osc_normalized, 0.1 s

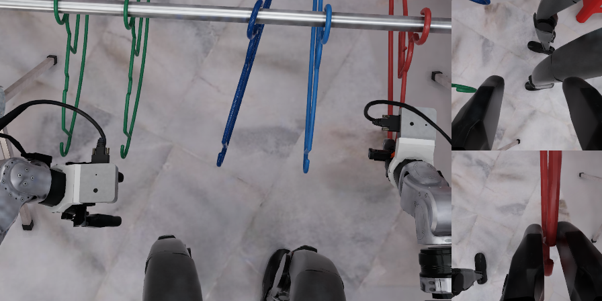R 312 -225 727, 59 -1 -81, -2 -100 -1, 7. L 202 190 785, 0 -61 -80, -100 -3 3, 49. Camera 92 26 1706, 20 1 -98, 5 -100 0

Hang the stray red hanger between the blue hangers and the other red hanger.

[0.008, 0.003, -0.012, 0.001, -0.008, -0.010, 0.09, 0.000, 0.000, 0.000, 0.000, 0.000, 0.000, -0.41]
